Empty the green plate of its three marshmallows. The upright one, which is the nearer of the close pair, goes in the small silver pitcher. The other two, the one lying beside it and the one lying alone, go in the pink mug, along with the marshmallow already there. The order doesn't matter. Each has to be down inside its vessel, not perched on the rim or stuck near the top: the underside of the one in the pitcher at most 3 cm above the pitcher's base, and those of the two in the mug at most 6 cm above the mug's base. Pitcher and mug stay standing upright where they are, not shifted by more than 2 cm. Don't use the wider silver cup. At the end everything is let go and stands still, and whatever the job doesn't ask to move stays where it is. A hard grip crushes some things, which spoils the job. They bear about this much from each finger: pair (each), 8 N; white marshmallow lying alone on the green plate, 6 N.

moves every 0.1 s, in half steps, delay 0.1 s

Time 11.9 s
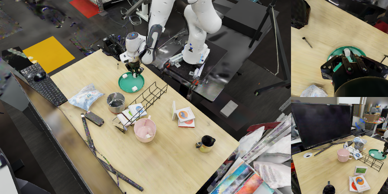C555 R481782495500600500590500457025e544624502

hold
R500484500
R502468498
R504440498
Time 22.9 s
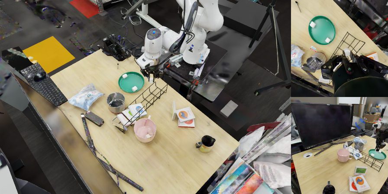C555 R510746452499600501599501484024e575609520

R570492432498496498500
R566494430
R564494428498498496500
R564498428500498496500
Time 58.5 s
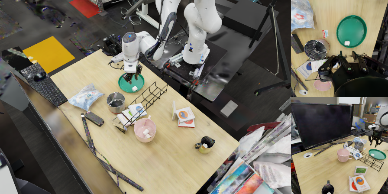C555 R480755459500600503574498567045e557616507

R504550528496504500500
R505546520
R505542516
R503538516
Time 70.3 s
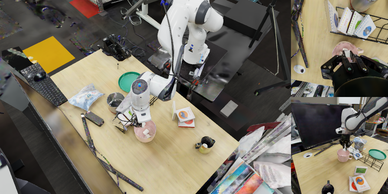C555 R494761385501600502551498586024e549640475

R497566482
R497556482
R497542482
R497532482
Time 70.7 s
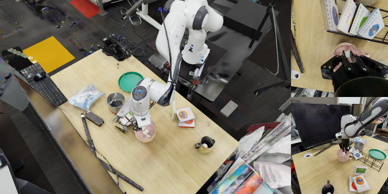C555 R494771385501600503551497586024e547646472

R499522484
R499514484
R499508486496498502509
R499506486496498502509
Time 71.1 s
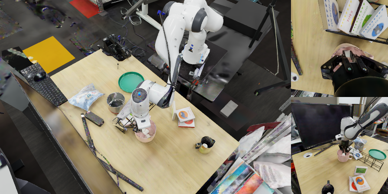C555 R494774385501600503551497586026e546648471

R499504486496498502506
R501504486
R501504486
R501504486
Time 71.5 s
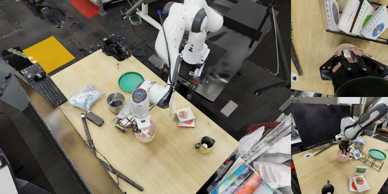C555 R494774385501600502551498586034e546648471

R502492492
R504480498
R504454502
R504428504
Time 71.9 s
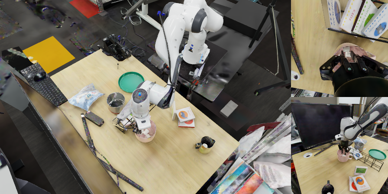C555 R494774383500600501551499586034e546648471

R506400508
R509382515
R513382521504500496540
R515388525504500496540
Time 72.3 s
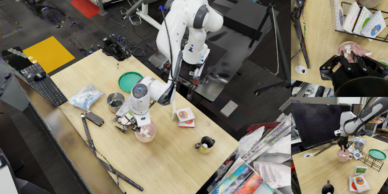C555 R492763381498600499551502586035e548643473

R515410525504500496540
R516430527504500494540
R516458527504500494534
R517478525504500494525
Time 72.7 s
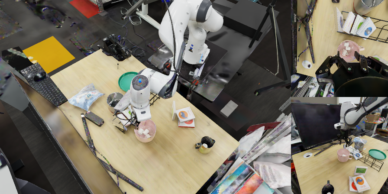C555 R492750381498600499550502586068e550638477

R517490525504500494516
R517492525504500494508
R517492525504500494500
R517492523504500494500
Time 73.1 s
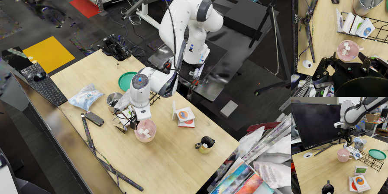C555 R492749381498600499550502586088e550637477

R513490521
R511490515
R508492508
R506496504
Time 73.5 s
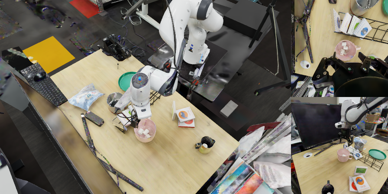C555 R494748384500600501551499586088e550636478

hold
hold
R500504496
R498502496
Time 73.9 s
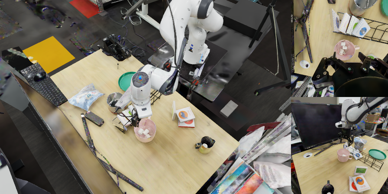C555 R494747385500600501551499586088e551635479

R498502496
R496502496
R496502496
R496502496
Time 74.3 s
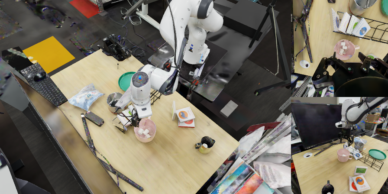C555 R495747384500600501551499586088e551635479

R496502496
R496502496
R496502496
R496502496
R496502496
R496502496
R496502496
R496502496
R498502496
R498502496
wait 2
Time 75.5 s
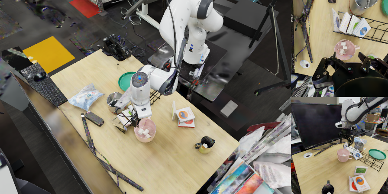C555 R494748384500600501550499586088e551635479

hold
hold
hold
hold
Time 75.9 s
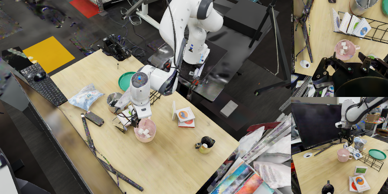C555 R494748384500600501551499586088e551636479

hold
hold
hold
hold
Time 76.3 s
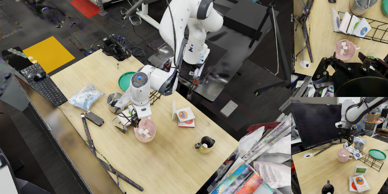C555 R494748384500600501551499586088e551636479

done
